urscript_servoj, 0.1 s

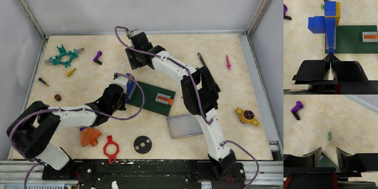R joints 36 131 111 -25 7 6, 495 20 88, 63 30 -72, 43 -90 0, 53. L joints -41 90 35 18 -18 -13, 317 86 52, 78 -28 -57, -33 -94 1, 0. Camera -167 -35 953, 49 4 -87, 1 -100 -4
servoj([0.6259, 2.2928, 1.9368, -0.4325, 0.1304, 0.0977]) # right
rq_move(96) # right
servoj([-0.7225, 1.5645, 0.6148, 0.3107, -0.3197, -0.2254]) # left
rq_move(255) # left

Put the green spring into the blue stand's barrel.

servoj([0.6185, 2.3617, 1.9461, -0.3484, 0.1223, 0.0849]) # right
rq_move(136) # right
